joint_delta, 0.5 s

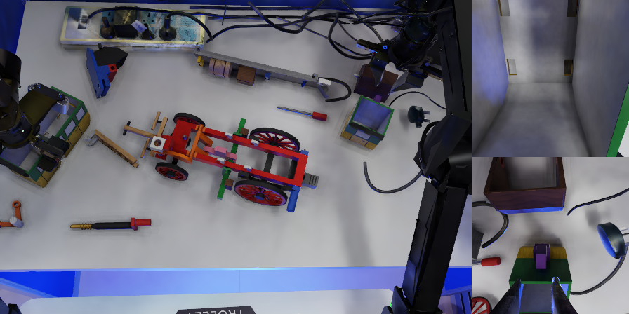R joints -5 136 137 -92 -2 22, 447 -339 111, -6 3 -100, -46 -89 0, 28. L joints 3 106 74 -55 0 32, 341 325 44, 1 0 -100, -48 -88 0, 86. Camera -4 10 856, 38 -7 -92, -4 -100 6

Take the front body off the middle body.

R500500500500500500501 L500500499500501500442
